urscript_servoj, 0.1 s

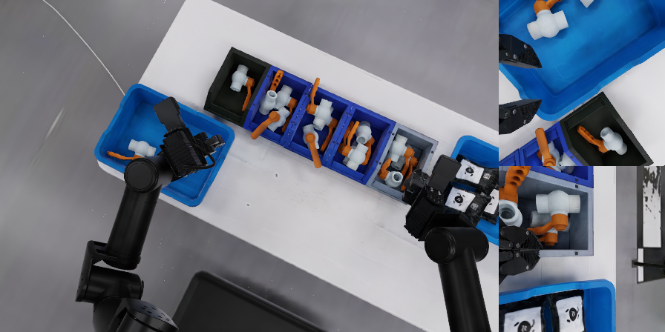R joints -50 -29 55 -72 -85 40 -42, 621 -171 70, 58 1 -82, 2 -100 0, 3. L joints -5 25 13 -102 119 41 90, 433 352 106, 30 -2 -95, 78 -57 26, 48. Camera 210 125 1410, 17 8 -98, 45 -89 0
servoj([-0.8691, -0.5059, 0.9686, -1.2486, -1.4816, 0.7017, -0.7406]) # right
rq_move(248) # right
servoj([-0.0919, 0.4370, 0.2233, -1.7801, 2.0721, 0.7176, 1.5647]) # left
rq_move(141) # left

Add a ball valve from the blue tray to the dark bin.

servoj([-0.8677, -0.5062, 0.9698, -1.2475, -1.4825, 0.7040, -0.7408]) # right
rq_move(255) # right
servoj([0.0150, 0.5355, 0.1904, -1.8491, 2.1672, 0.4984, 1.5720]) # left
rq_move(139) # left
